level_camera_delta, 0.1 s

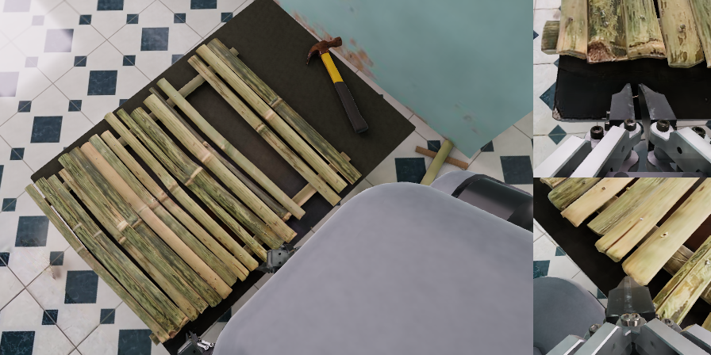R -20 1099 84, -69 72 -6, -8 0 100, 0. L -191 1118 -73, -45 74 50, 75 0 67, 8. Camera 1127, 0 96 28, 100 0 0

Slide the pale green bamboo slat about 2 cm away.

R499499502500500500500 L500500500500500500499
